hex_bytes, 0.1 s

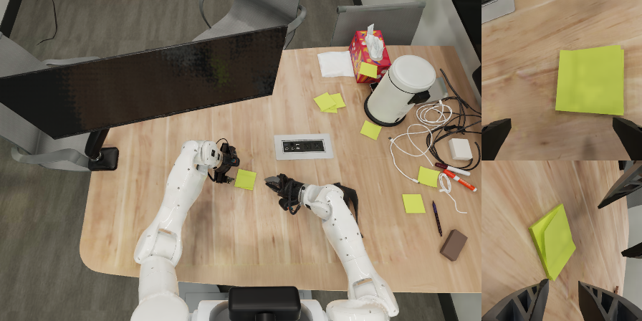R 125 1101 415, -73 51 45, -38 -86 34, 22. L -15 1088 466, 43 89 16, -15 24 -96, 80. Camera 1164, 1 91 42, 100 -1 0

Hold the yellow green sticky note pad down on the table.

80A7D5833840819826BD57FE7F683177D7D07F0000
